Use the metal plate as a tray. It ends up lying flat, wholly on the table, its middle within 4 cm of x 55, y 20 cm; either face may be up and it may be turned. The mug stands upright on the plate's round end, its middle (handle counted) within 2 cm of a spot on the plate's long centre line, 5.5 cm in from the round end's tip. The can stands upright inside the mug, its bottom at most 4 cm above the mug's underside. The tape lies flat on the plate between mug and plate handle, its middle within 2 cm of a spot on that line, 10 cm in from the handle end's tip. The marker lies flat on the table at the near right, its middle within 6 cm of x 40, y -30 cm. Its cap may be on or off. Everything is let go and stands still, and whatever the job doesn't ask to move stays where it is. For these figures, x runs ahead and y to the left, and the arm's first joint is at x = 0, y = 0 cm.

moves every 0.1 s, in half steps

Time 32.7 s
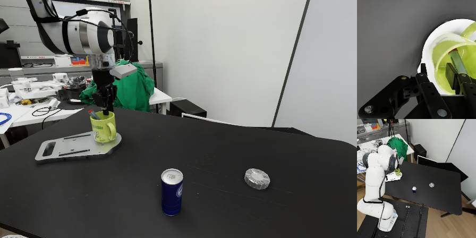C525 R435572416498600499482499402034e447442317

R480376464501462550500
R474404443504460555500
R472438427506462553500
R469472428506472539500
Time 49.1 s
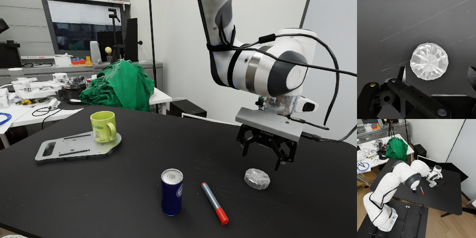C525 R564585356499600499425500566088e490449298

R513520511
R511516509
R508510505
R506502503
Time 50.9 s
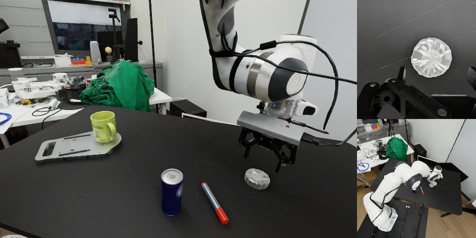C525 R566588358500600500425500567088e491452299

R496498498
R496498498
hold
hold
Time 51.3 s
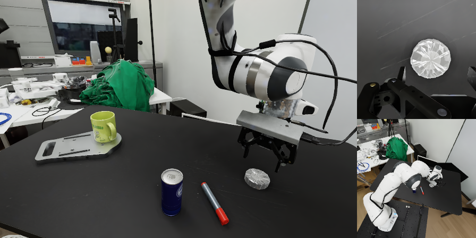C525 R566587358499600500425500566088e491452299

hold
R506522501
R508538503
R512552503
R513554505
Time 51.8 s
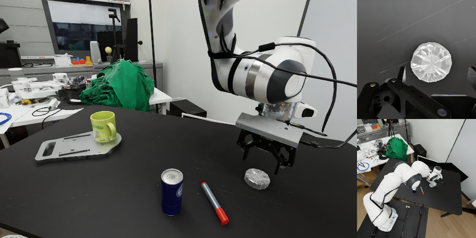C525 R565590357499600499425500567088e491453299

R515554508
R515550510
R517544514
R517540514
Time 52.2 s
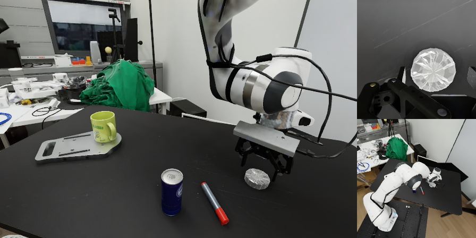C525 R564595356499600499426500567088e492455300

R517538514
R517538514
R517538514
R517534514
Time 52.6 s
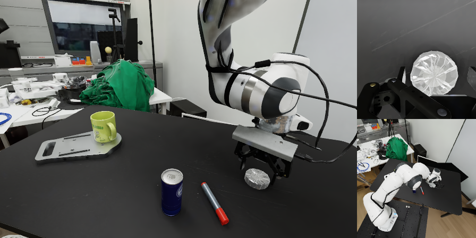C525 R564597355499600499426500567088e493457300

R518530516
R518524516
R518520516
R518520516
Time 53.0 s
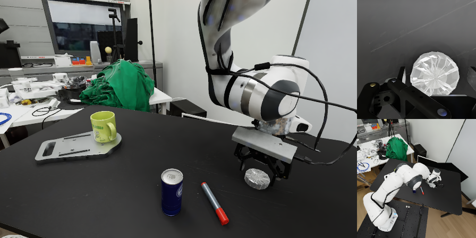C525 R564598355499600499426500567088e493458301

R518520516
R515518514
R511514511
R507508507
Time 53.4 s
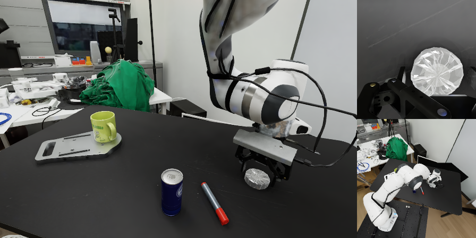C525 R566601357500600500425500567088e494460301

R504502504
hold
R498494498
R496494498
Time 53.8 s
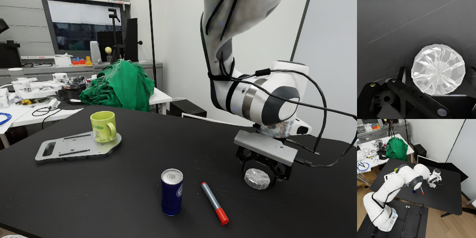C525 R567601358500600500425500566088e494461302

R496496496
R496496496
R496496496
R496496496
R496496496
R496496496
R494496497
R494496497
R494496499
R494496497
R494496497
R496496498
R496498498
hold
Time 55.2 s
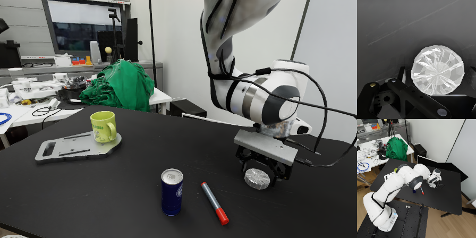C525 R566601357500600500425500566088e494461301

hold
hold
hold
hold
R502500500500500498460
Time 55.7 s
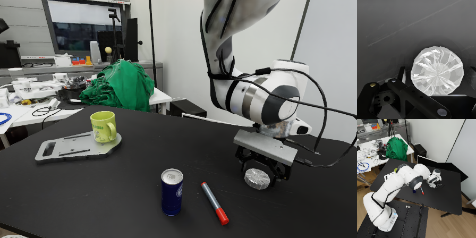C525 R566601357499600500425500566087e494461301

R502500500500500498460
R502498500500500498460
R502498500500500498460
R502498500500500498460
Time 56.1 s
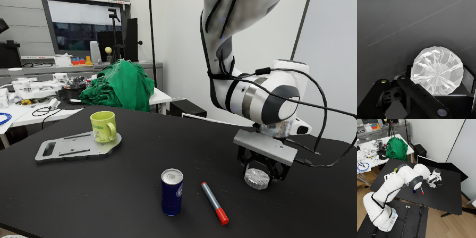C525 R566601357499600500425500566071e494460301

R502498500500500498460
R502488502500500498460
R502478500
R485450504
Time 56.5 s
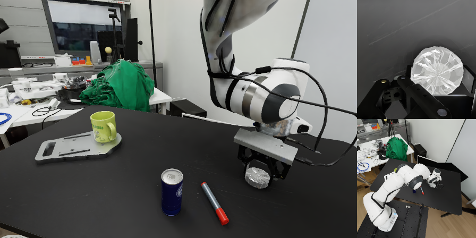C525 R566599357500600500425500566071e493459301

R467426507
R424408514
R385398520
R351402524
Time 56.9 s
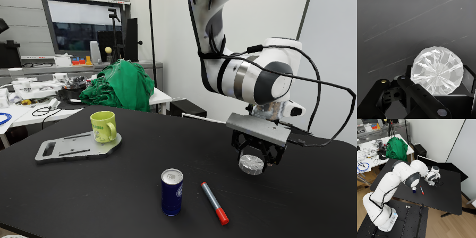C525 R560589360501600501424500565071e489451300

R332410524
R327420522
R329430518
R333438516498506498490
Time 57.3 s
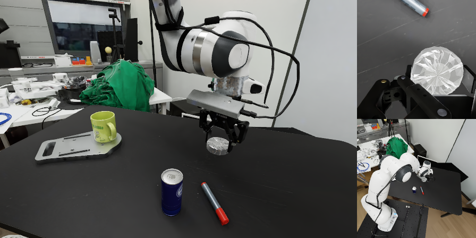C525 R532577367499600501424499565071e474435299

R337442517498506498490
R339446519498506498490
R341448521498504496490
R342452525498504496490
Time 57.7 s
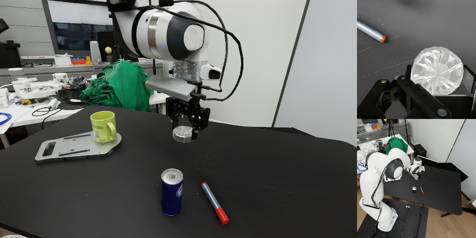C525 R506570371498600500424498565071e461426297

R344454528500504496490
R344460530501504494490
R346462532501504494490
R346468534501504494490
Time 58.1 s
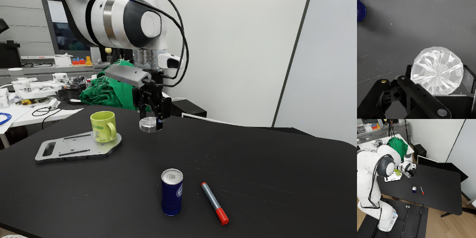C525 R480565375498600500424499565071e451422294

R345470538501504494490
R345476540500504496490
R345480540500504496490
R347488540498504496490
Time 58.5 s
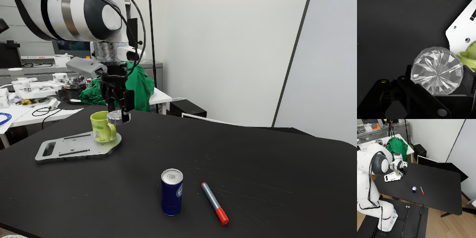C525 R454563381498600500424498565071e442420293

R347492542499504494490
R346502544499504494490
R346510550498504496490
R349530556498504496490
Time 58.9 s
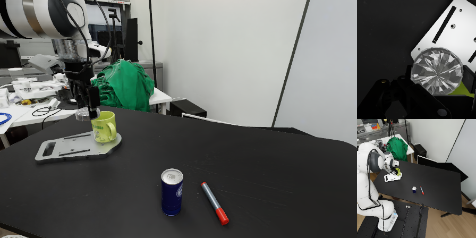C525 R428562383498600501424498565071e435420295

R353552561496504496490
R375584559496504496490
R397608557496504496490
R438628552498504496490
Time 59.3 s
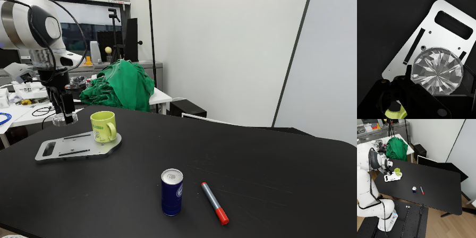C525 R408571386498600500424499565071e429426302

R469640547500504496490
R493628544500504496490
R504610541501504494490
R504582539503504494490
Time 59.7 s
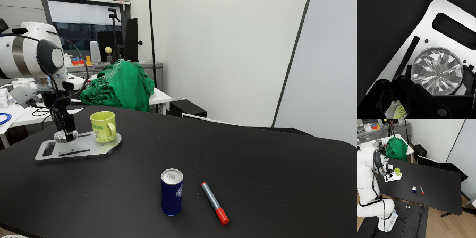C525 R406587387498600498424499565071e426436313

R500560538503504494490
R496544534503502494490
R497538532
R499528532
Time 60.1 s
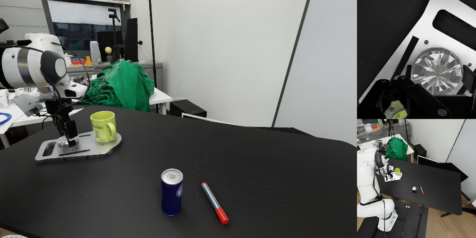C525 R406593388498600499424500565071e425440316

R501524530502502496490
R501520528502504496490
R501518528502504496490
R501516526
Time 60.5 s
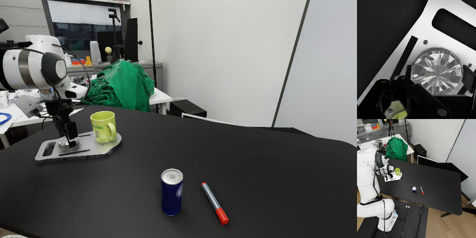C525 R406593389498600499425499566071e425441317

R501516526
R501516524
R500512516
R499508510
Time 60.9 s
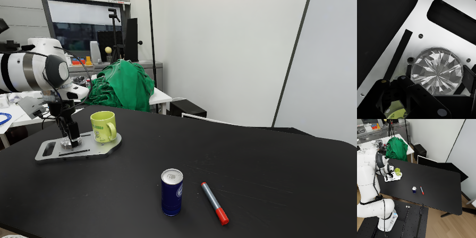C525 R406595392499600500425500567071e425443318

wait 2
R501498494
R503498494
R503498494
R503498494
R503498494
R503498494
R503498494
R503498494
R501498494
R501498494
R501498494
R501498494
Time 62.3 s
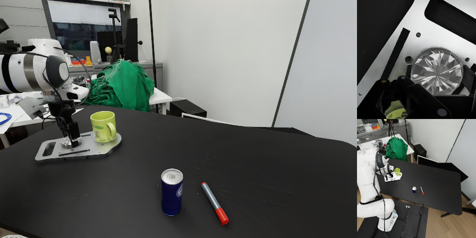C525 R406596392500600500426500567071e424443319

R500498496
R500498496
R500498496500498500517
R500496496500498500517
R500496496500498500517
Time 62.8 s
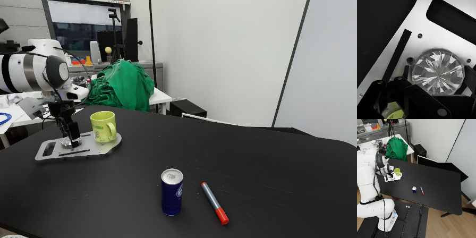C525 R406596392500600499425501567082e424443319

R500494500502500500510
R500482504
R499470506
R506440501
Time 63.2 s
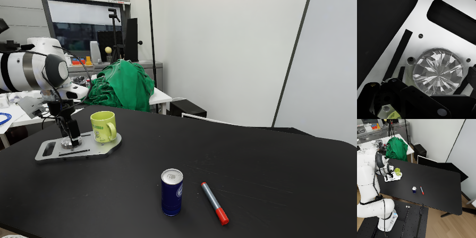C525 R406594392500600500425500567088e425442317

R515416494
R550400469
R582394444
R617406420
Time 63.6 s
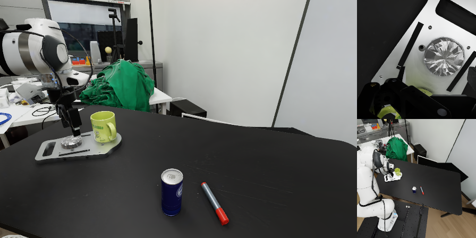C525 R413582389501600500426501567088e428433310

R637418406
R644434397
R642442396
R637452400
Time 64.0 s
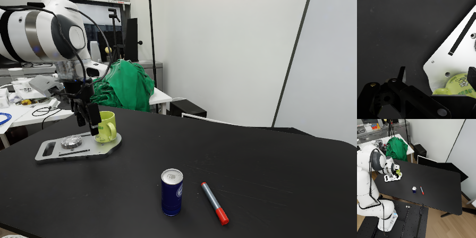C525 R436573374502600497426503567088e436422298

R635456406506498505500
R636462408506498505500
R638466412508500505500
R640468414508500503500
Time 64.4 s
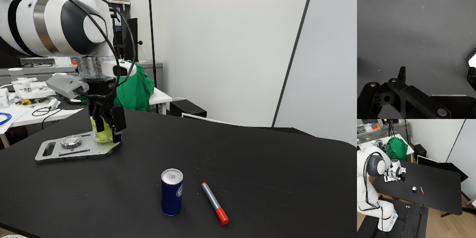C525 R458569358501600496425503566088e442416287

R642472416508500503500
R641474418508500503500
R643476423510500503500
R636478428510500501500
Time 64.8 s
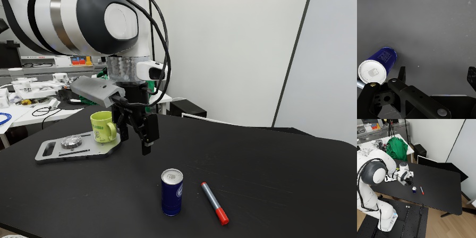C525 R477567345500600496426503567088e446414279

R632482434510498499500
R612484448508498499500
R595486460508500499500
R571488479508500499500
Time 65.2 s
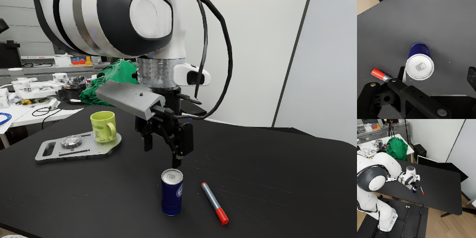C525 R496566332500600496425502567088e450413274

R551490493508500499500
R534490506508500499500
R523490514508500499500
R518490518508500499500
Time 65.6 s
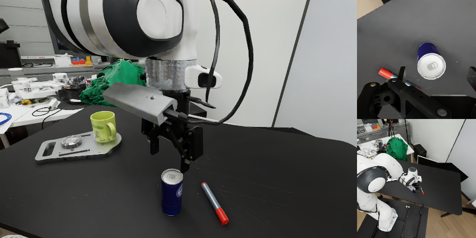C525 R499566330499600496425502566088e451413274

R518490518508500499500
R518490518508500499500
R518490518508500499500
R516492516506500499500
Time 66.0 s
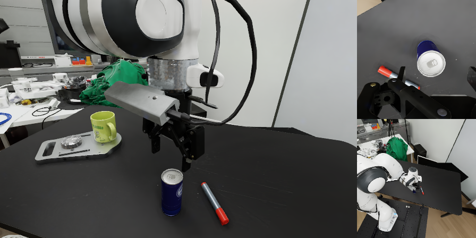C525 R500565330499600499425500566088e451413273

R513494513
R507498509
R501500506
R500502504
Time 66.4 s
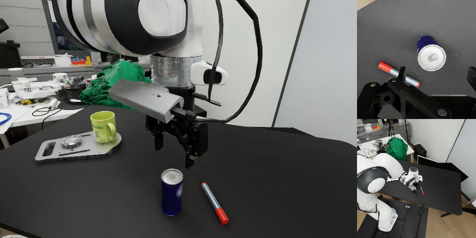C525 R501564332500600500425500566088e451413273

R498504502
hold
R500504498
R500504498
R500504498
R500504498
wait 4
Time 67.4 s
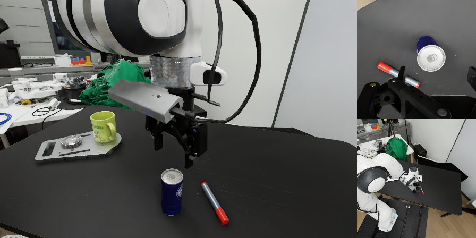C525 R501565332500600500425500566088e451413273

hold
hold
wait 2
R504520502
R504536502
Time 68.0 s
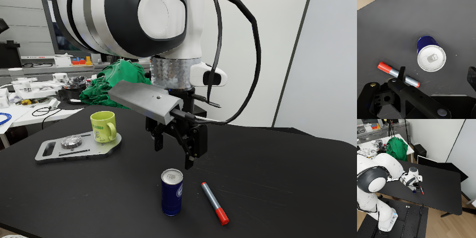C525 R501565332500600500425500566088e452413275

R504550500
R504546500
R504542500
R504534502
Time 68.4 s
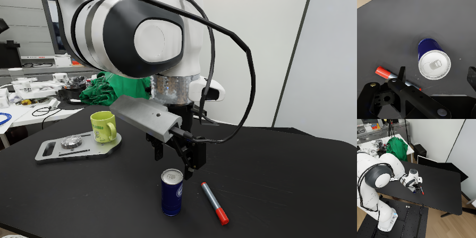C525 R501572331500600500426500567088e454416280

R502526502
R502522502
R502520502
R502520502
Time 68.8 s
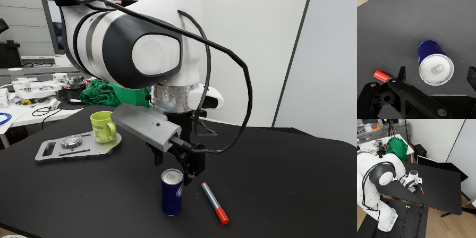C525 R501575331500600500426500567088e456417283

R502520502
R502516502
R502510502
R502504504
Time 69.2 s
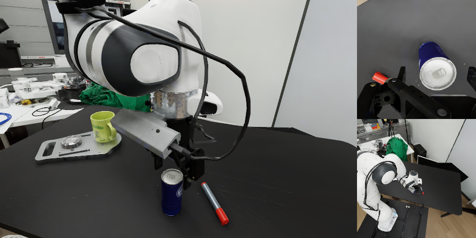C525 R501578331500600500426500567088e457418285

R502500504
R502500504
R502500504
hold
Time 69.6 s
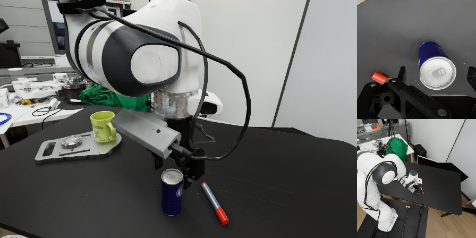C525 R501578331500600500425500566088e457419285

hold
hold
hold
hold
